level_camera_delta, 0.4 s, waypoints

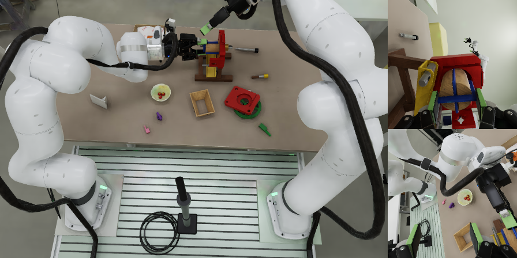R 45 766 680, -74 58 -34, 18 65 74, 76. L 55 936 747, 100 -4 4, -4 -100 1, 60. Camera 1076, 1 92 38, 100 -1 0

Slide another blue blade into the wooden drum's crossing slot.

R500500500500500500501 L503499500500500500459
